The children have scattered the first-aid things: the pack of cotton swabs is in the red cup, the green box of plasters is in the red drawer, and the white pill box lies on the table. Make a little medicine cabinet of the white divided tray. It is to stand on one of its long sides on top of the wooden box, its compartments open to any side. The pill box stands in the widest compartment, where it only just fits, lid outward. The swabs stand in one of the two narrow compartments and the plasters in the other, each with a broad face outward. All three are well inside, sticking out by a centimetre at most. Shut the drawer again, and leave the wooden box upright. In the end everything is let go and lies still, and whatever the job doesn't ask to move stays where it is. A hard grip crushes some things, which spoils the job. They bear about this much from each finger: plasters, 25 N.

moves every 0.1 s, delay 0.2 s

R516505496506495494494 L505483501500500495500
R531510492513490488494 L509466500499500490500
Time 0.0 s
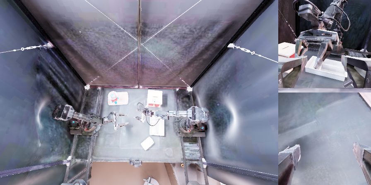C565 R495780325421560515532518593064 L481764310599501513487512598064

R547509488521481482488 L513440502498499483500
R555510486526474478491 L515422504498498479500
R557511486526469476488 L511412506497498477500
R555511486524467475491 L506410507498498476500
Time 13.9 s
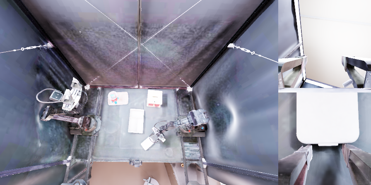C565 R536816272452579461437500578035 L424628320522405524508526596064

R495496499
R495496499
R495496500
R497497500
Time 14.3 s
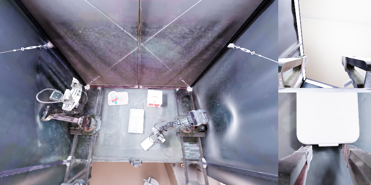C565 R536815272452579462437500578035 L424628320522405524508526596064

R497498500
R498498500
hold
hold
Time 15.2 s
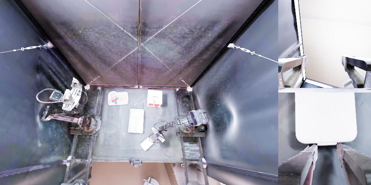C565 R535815272451578462438499578022 L424628320522405524508526596064

R501500500500500500479
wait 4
R501497500
R501493500
R501491500
R500489500
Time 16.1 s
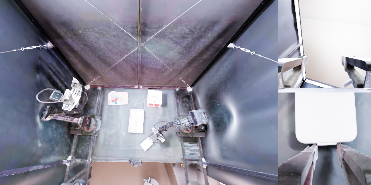C565 R535814272451578462438500579022 L424628320522405524508526596064

R499485501
R498481500
R493476509500502502490
R489473519501504503490
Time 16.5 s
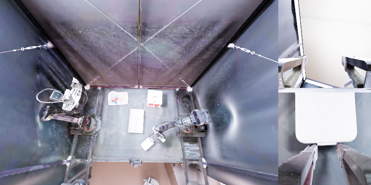C565 R536810272452579462439501579023 L424628320522405524508526596064

R480475542501513502490
R472477561501522501490
R468484573501527499490
R467490576502528497490
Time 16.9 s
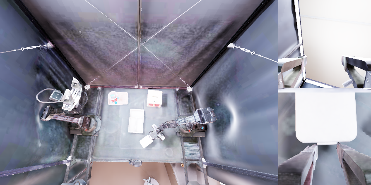C565 R531802282447578468450501587022 L424628320522405524508526596064

R467495577503528496490
R468500576503528495490
R471500571504524497490
R474500566504521498490
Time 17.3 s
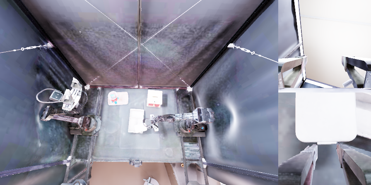C565 R519799309444582491488502599022 L424628320522405524508526596064

R479499551503515500490
R483500540503511500490
R489499524502506501490
R493499514501503501490
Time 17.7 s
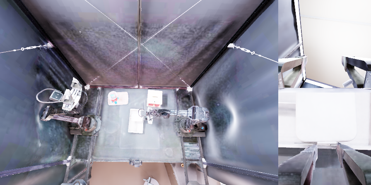C565 R513800324445583503504500600022 L424628320522405524508526596064

R495498509
R496499508
R496499508
R496499508
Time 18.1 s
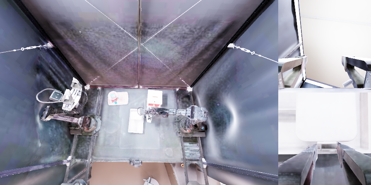C565 R513800325445583503505500600022 L424628320522405524508526596064

R497499507
R498499504
R499499502
hold
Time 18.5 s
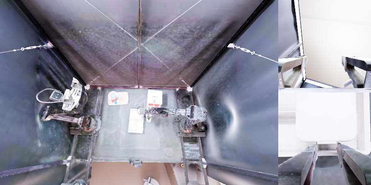C565 R512800327444583504507499600022 L424628320522405524508526596064

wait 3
R503502506500500498490
R506502512500499497490
R509504515499499496490
R509504515499500496490
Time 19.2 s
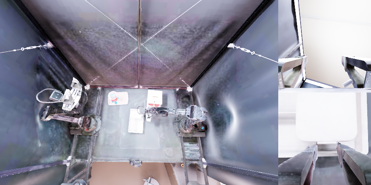C565 R513800329445583504506499600022 L424628320522405524508526596064

R505502508499500497490
R503502502
hold
hold
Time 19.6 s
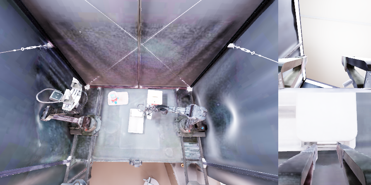C565 R515800333448585504506499600022 L424628320522405524508526596064

R500506499499500498490
R500512499499500496490
R500516499499500495490
R499516498499500496490
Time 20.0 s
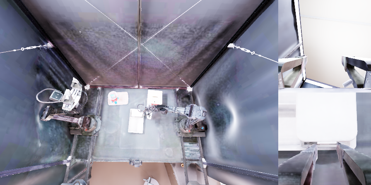C565 R515803333450587503505499600022 L424628320522405524508526596064

R498513498500500497490
R498512498
R497509497
R498508496500500502490
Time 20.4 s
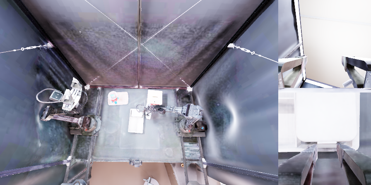C565 R514807334453588504506499600022 L424628320522405524508526596064

R498506495500499503490
R499506495500499503490
R502508494499500502490
R503508494
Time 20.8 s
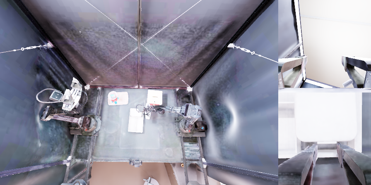C565 R512808334450586504506498600022 L424628320522405524508526596064

R503507495499500501490
R503507495499499501490
R504507495499500501490
R504507495
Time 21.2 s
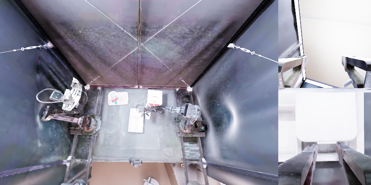C565 R511809334446584504505499600022 L424628320522405524508526596064

R504507496499501501490
R504507496
R505506496
R505505496
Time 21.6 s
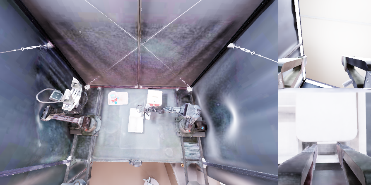C565 R511810333445583504506499600022 L424628320522405524508526596064

R506505496
R505504496
R506504496500499499514
R504503496500499499510
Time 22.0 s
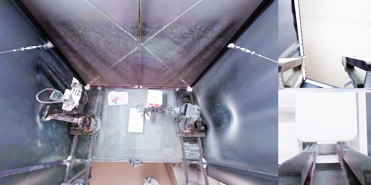C565 R511811333445583504506499600023 L424628320522405524508526596064

R504502497500499499507
R501501498
R501500498
R501500498
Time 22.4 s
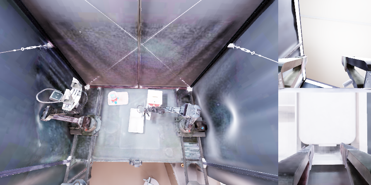C565 R512811333445584504506499600031 L424628320522405524508526596064

hold
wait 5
R500490499
R500481499
R502472500500500501482
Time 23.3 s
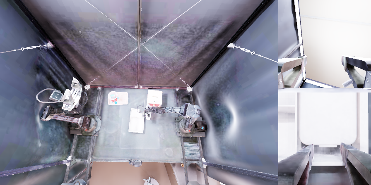C565 R513811332446584503505500600031 L424628320522405524508526596064

R503468503501501502482
R509470506503497501484
R516474509506493499493
R524483512514481492511
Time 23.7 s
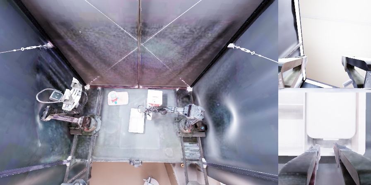C565 R515803331447584502503499600011 L424628320522405524508526596064

R527489516521470486514
R527494516524463481521
R522492516524462480514
R519492516524462479519
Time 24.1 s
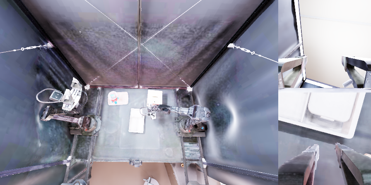C565 R525800333460591504466481592025 L424628320522405524508526596064

R517491514524461478513
R517492512523461476509
R517492512523462474500
R517493512521466474500
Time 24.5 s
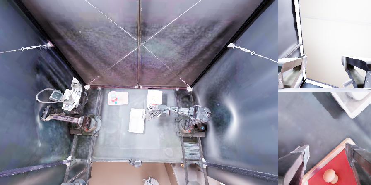C565 R534798338482597517421476556044 L424628320522405524508526596064

R516495511519469475500
R513497510514477480500
R511498509511484484500
R506500506506492491500
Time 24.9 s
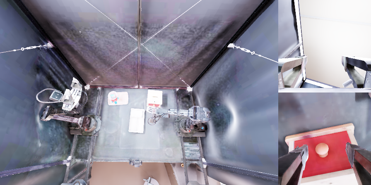C565 R540796341500593536402494516045 L424628320522405524508526596064

R502503503503497495500
R500504502
R500504501
R499504501
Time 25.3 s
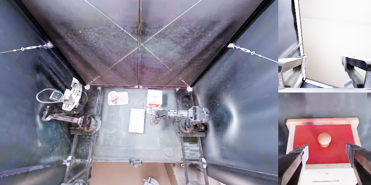C565 R542795342504591541400500509045 L424628320522405524508526596064

R499504501
R499502501
hold
hold
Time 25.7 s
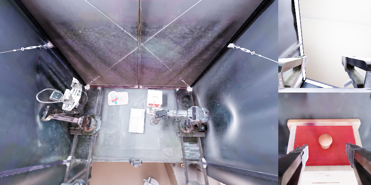C565 R542796342505591541400501509045 L424628320522405524508526596064

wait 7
R501510508
R501520516
R504525522
R508527525
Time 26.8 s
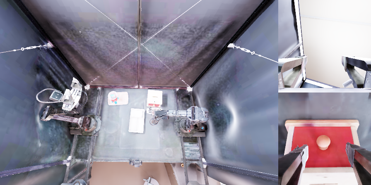C565 R540798343503591541400500508045 L424628320522405524508526596064

R509523523
R510519520
R509512513
R507507506
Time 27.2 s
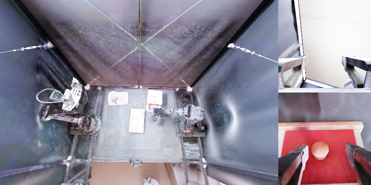C565 R541806351504591541400500509045 L424628320522405524508526596064

R507505502
R507504502
R507504502
R507504501
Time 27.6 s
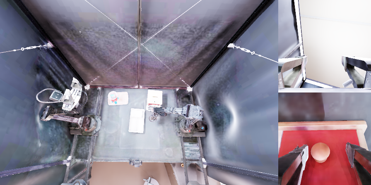C565 R541806352504591541400500509045 L424628320522405524508526596064

R506503501499501499492
R504502501500501499492
R502500501500501500484
R501500500500500500484
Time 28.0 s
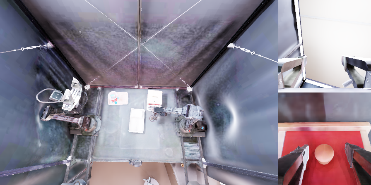C565 R542807353505591541400501509039 L424628320522405524508526596064

R501500500500500500484
R500500500500501500484
R499499499500500500486
R498498500500500501487
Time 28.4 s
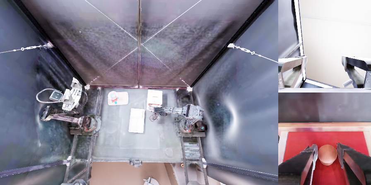C565 R543807353506591541400502510022 L424628320522405524508526596064

R498499500500500501492
R498499500500500500492
R498499500500500500492
hold
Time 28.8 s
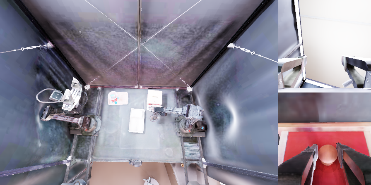C565 R543807353506591541400502510022 L424628320522405524508526596064

hold
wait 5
R498499487
R497499475
R495499463
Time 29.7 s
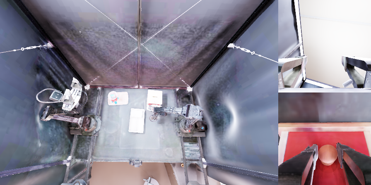C565 R543807351506591541401502511022 L424628320522405524508526596064

R496500457
R497499457
R497499458
R498499466
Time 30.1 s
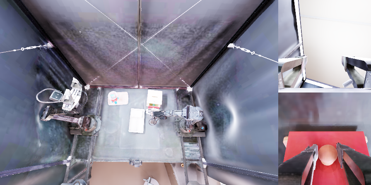C565 R541807340507591541401502512022 L424628320522405524508526596064

R499498473
R500499479
R500499481
R501499487
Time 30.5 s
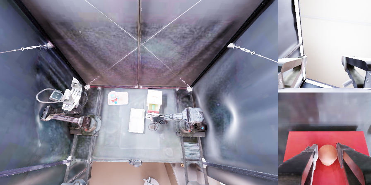C565 R540807330506591541401502511022 L424628320522405524508526596064

R502499492
R502499496
R502499497
R502499497
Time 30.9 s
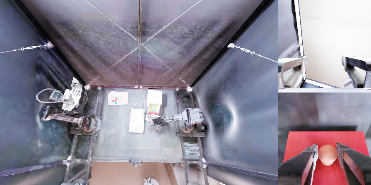C565 R540807328506591541401502511022 L424628320522405524508526596064

R502499497
R502499497500499500515
R501499498500499500515
R501499499500499500511
hold
R502501501
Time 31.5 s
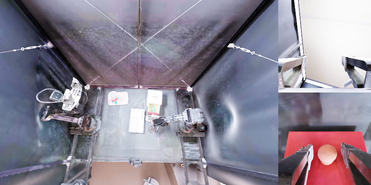C565 R540807327505591541400501510035 L424628320522405524508526596064

hold
hold
hold
hold
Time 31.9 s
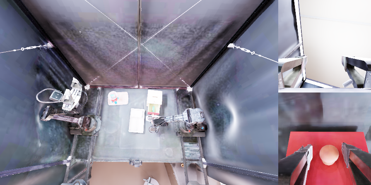C565 R540807327505591541400502509035 L424628320522405524508526596064

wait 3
R499489498
R499478494
R498474494
R495476494
R495479496
R495480497
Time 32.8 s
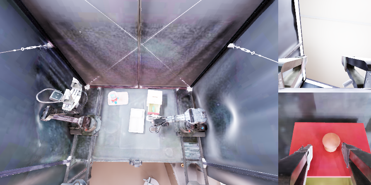C565 R541801326506591541401503510035 L424628320522405524508526596064

R495478501499500502500
R496476504
R497470517489501504500
R499466530479502506500
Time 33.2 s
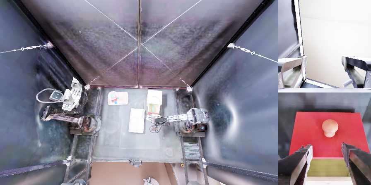C565 R541794326505591541400502509035 L424628320522405524508526596064

R501478540475504506500
R500493540474503504500
R499504531479502503500
R498511524484503502500
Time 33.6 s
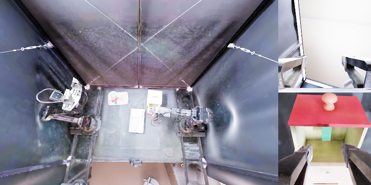C565 R542787339502599512400501507035 L424628320522405524508526596064

R496509512491502501500
R495504505495502500500
R496502501
R496501501
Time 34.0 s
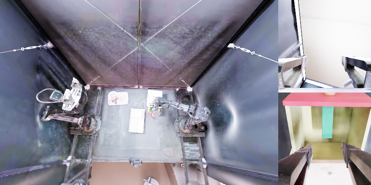C565 R542789343501600501400501509035 L424628320522405524508526596064

R497501502
R497501502
R498501502
hold
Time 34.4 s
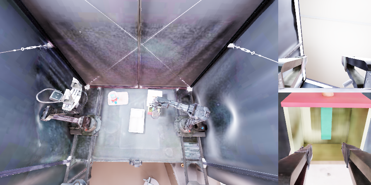C565 R542789344502600500400502509035 L424628320522405524508526596064

hold
hold
hold
hold
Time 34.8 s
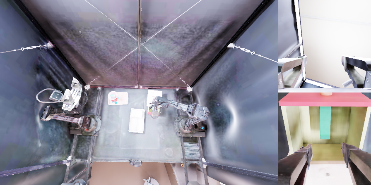C565 R541790344501600500400501510035 L424628320522405524508526596064

R499515499
R499530499
R501540497500501500500
R503541497
R503535496
R502529496
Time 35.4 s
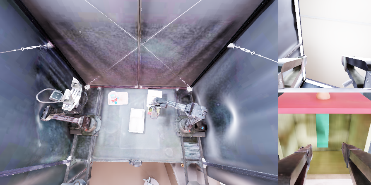C565 R540800344500600501401500510035 L424628320522405524508526596064

R503525496
R504523496
R504516496
R504509496
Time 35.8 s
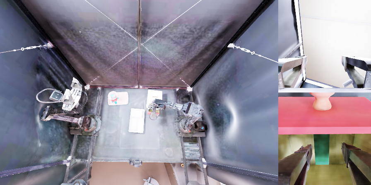C565 R540808344500600501401500510035 L424628320522405524508526596064

R504504495
R504504495
R504504495
R505504496
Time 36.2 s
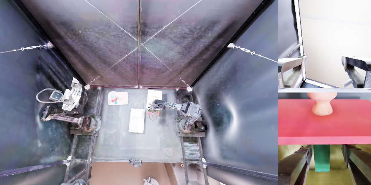C565 R540809344500600501401500510035 L424628320522405524508526596064

R503502496500501499494
R501501497500501499494
R500500498500500500488
R500500499500499500488
